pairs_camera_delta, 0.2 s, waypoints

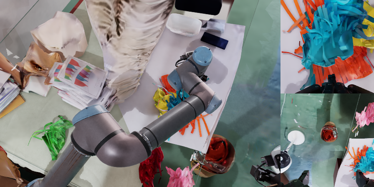R 406 243 812, 17 0 99, -95 -27 16, 88. L 253 -65 1304, 5 26 97, -96 -27 12, 0. Camera 1255, 0 -47 -88

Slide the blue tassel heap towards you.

L: position x=+1 y=-10 z=+14 rotation rx=+0.2 ry=+0.9 rz=+0.5
